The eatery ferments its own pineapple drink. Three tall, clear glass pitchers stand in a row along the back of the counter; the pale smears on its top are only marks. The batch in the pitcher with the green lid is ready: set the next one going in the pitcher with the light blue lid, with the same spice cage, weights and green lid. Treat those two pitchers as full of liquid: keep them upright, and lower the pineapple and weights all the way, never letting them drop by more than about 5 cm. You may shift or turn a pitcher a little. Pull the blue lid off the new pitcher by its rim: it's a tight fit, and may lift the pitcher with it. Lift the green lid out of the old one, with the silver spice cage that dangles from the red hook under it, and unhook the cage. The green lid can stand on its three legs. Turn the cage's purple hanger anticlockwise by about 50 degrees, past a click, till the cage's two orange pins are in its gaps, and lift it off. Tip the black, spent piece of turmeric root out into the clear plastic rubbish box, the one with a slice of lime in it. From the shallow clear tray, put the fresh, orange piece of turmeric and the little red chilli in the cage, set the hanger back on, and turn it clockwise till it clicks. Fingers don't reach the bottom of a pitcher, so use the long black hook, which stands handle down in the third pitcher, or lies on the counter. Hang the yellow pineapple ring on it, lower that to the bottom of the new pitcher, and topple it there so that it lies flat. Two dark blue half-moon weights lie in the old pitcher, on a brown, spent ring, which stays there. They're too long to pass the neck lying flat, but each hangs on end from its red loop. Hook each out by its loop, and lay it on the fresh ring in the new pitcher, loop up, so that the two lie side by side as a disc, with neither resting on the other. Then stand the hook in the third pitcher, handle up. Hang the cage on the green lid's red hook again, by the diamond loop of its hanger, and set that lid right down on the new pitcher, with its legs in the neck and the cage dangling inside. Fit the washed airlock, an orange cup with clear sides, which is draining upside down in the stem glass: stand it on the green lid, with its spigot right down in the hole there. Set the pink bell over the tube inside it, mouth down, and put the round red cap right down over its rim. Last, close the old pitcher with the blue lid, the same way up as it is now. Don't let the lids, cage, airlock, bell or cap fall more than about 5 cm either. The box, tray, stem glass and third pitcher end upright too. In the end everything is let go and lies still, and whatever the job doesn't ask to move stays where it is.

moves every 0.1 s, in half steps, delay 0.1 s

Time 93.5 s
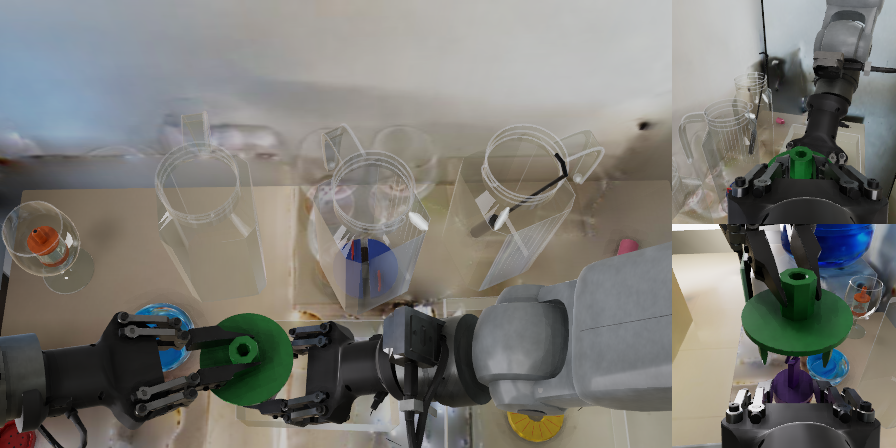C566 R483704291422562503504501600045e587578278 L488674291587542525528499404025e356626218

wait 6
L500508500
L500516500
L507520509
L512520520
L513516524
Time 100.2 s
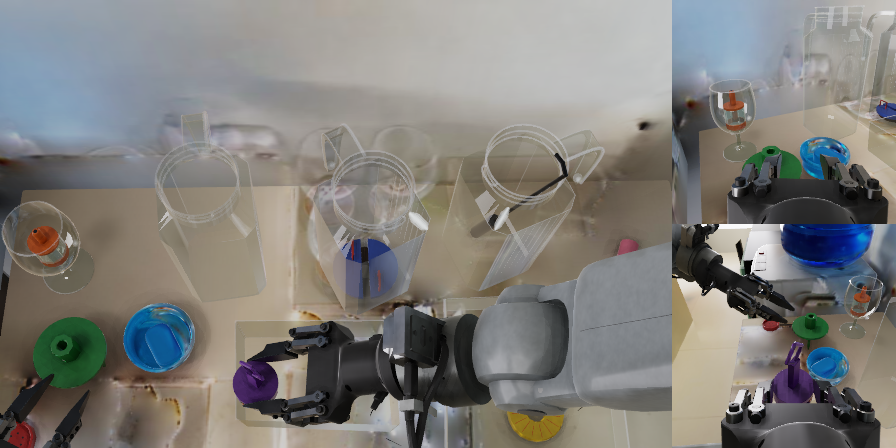C566 R483704291421562503504501600045e587578278 L437716293539535585591498459046e398659147

L617482464513522492507
L617480466511520491506
L617480468511518491500
L616474472513518492500e488518515
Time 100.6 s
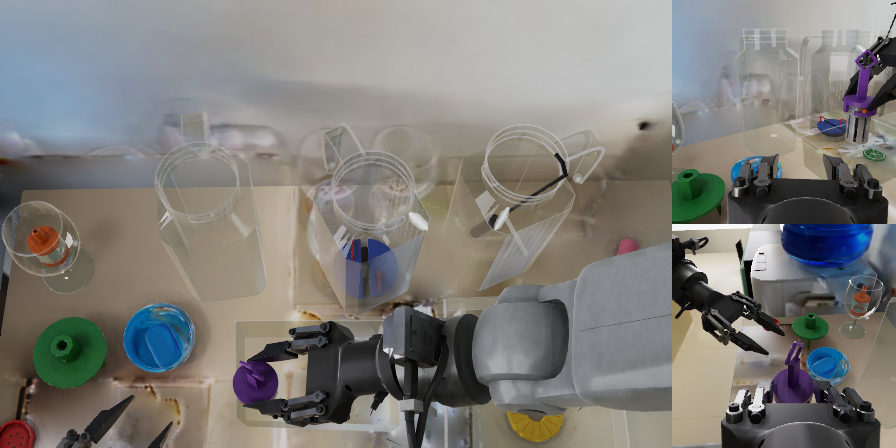C566 R483704291421562503504501600045e587578278 L460713286554525580583498445053e396657148

L616476470513518492500e485524520
L571484482509512495500
L523490497
L502494502
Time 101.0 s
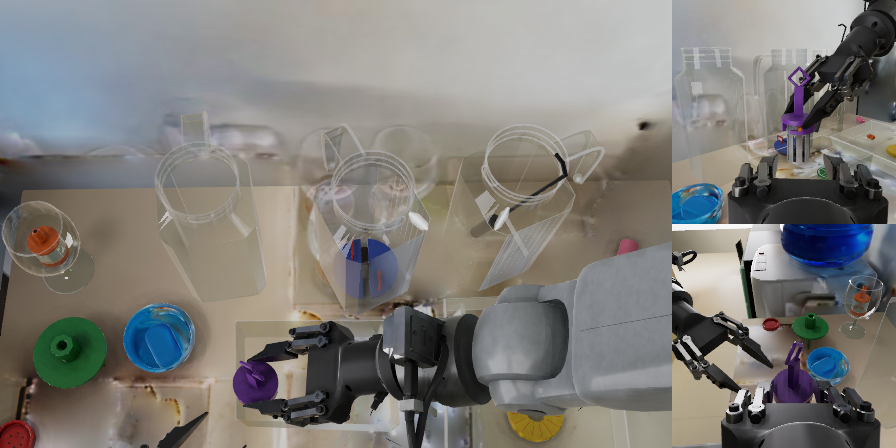C566 R483704291421562503504501600045e587578278 L478710281562518576577499437053e395661151

L500496502
L500496502
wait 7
L517504522500502500500
L533508544500504498500
L538508551
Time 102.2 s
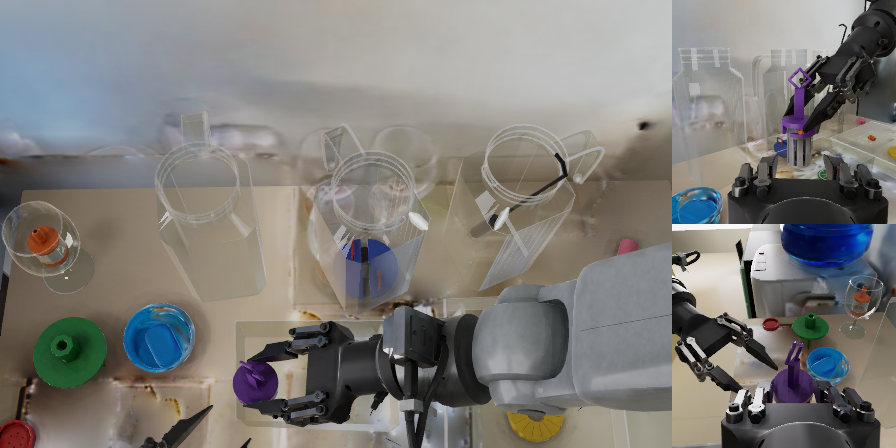C566 R483704291421562503504501600045e587578278 L481710285563517575577499436053e395667154

L537510547
L530508534
L523506527e504540531
L512506514498500500464e498520520
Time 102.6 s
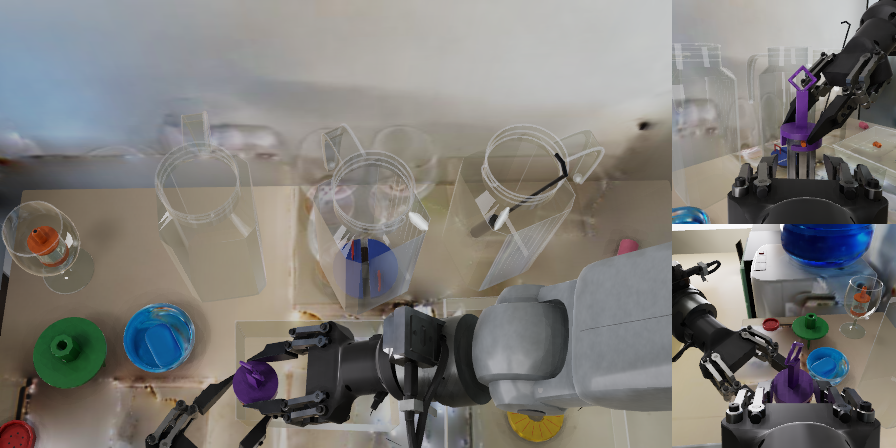C566 R483704291421562503504501600045e587578278 L486712292564516575576498436053e397678160

L506504503498502500464
L502504500500500502475
L502502500500500502487
L502502500500500500487
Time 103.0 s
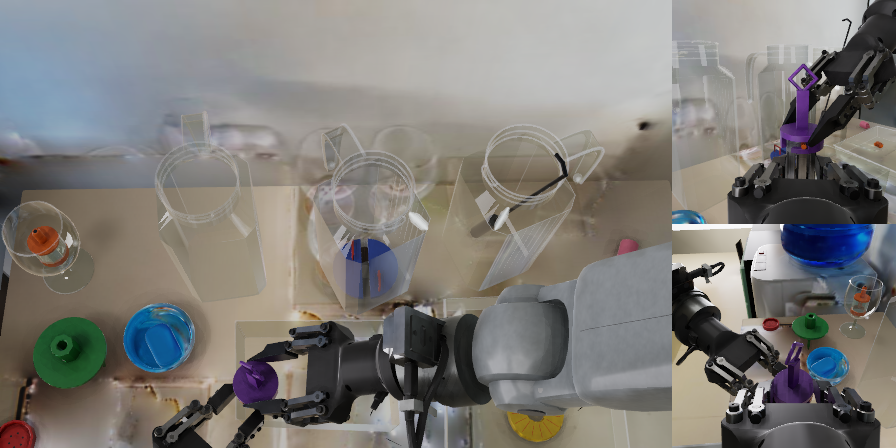C566 R483704291422562503504501600045e587578278 L487712293564517575576499435031e397680162

L502502498500500500487
hold
hold
hold
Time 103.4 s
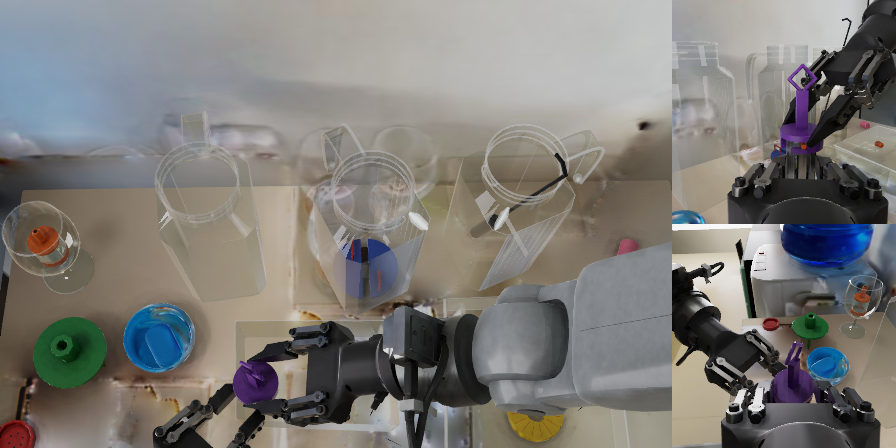C566 R483704291422562503504501600045e587578278 L488712293564517575576499436031e395680164

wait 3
R500500500500488500490 L500502498498516500490
R500500498500476500490 L502502498498530500490
R498498504502472500490 L498500502502534502490
R498500504502472500490 L498500504502534502490
R498500504502472500490 L498502504502534502490
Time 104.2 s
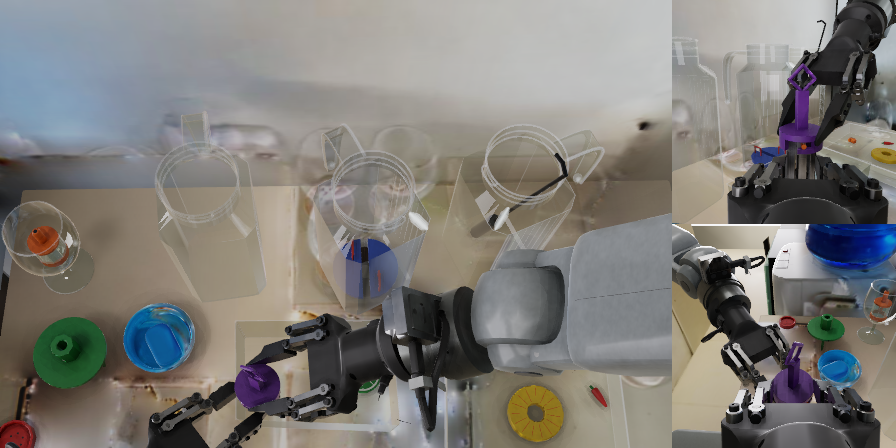C566 R483704290422562489487501599045e586578279 L488712292578517561562497421031e388680171

R497500506500472500490 L496502503504534500490
R495500505500472500490 L496502503502534500490e456500579
R497502506502472500490 L496504503500534502490e460502582
R497502506502484500490e501516512 L497502506502520502490
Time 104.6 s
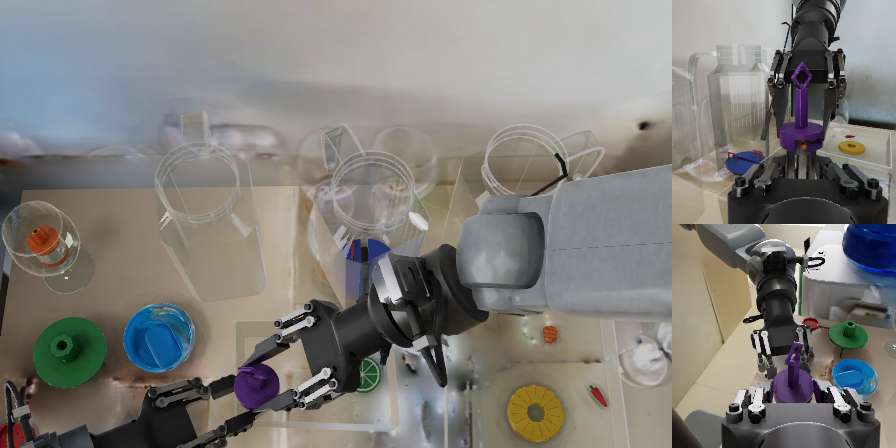C566 R483704289426562473467501594045e582580282 L488712291591517539540497408031e380681185

R497502506e509512505 L497500508
R500500502
hold
hold
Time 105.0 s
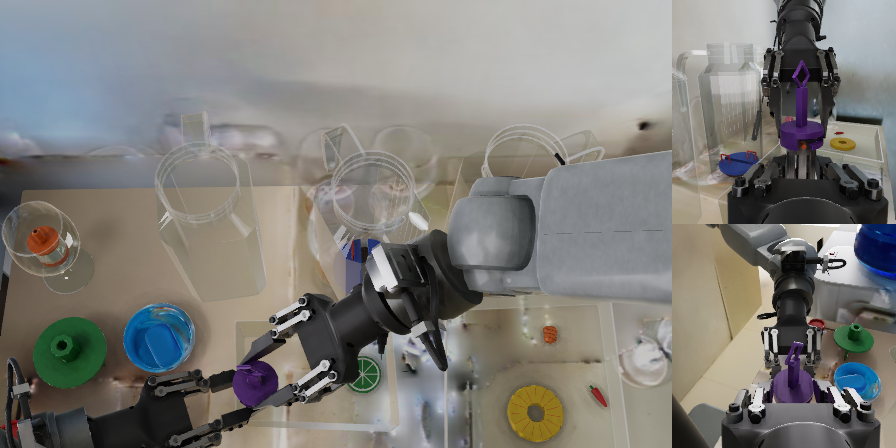C566 R483704290427562470463500593045e583581283 L488712291592517534535498406031e378681190

hold
R500492502
R500482500
R496468502500504500490
R496460502500508500490
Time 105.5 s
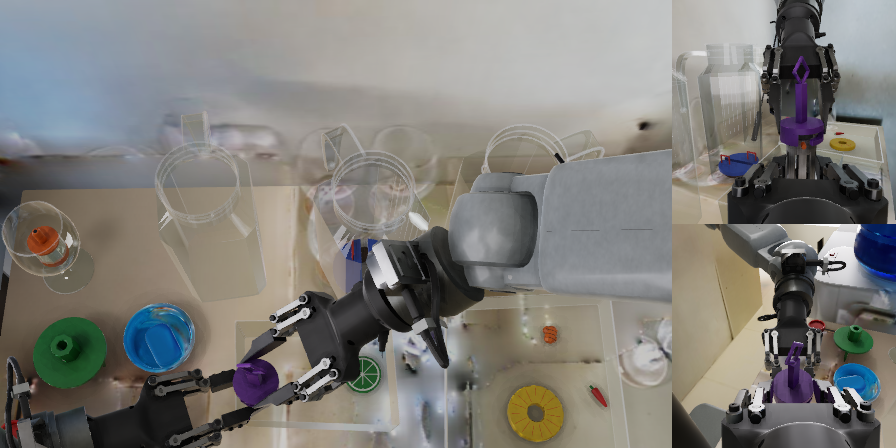C566 R483702290427562471463501593045e583580282 L488712291592517534535498406031e378681190

R494448501502512502490e525468459
R492440501502516502490
R494460501500512500490
R498484502
